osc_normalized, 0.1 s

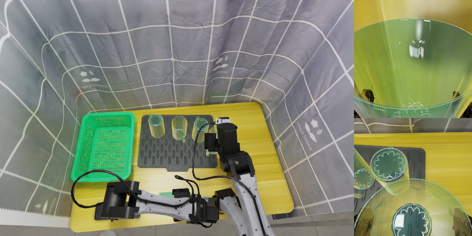R 247 -210 228, 70 -1 -71, -1 -100 0, 75. L 21 -36 63, 33 22 -92, -94 1 -33, 73. Camera -92 -31 992, 49 -2 -87, -4 -100 0

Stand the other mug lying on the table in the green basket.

[0.000, 0.000, 0.000, 0.000, 0.000, 0.000, 0.06, 0.034, 0.017, 0.117, -0.081, 0.004, 0.086, 0.06]
